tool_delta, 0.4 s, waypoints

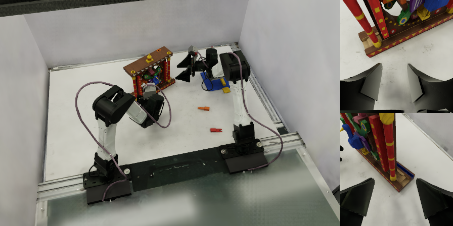R 44 1049 1122, -99 6 9, 9 2 100, 84. L -119 1096 929, -22 34 91, 97 6 22, 50. Camera 1148, 0 78 62, 100 0 0

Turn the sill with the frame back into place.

R486523500505488497501 L479470537510509489450
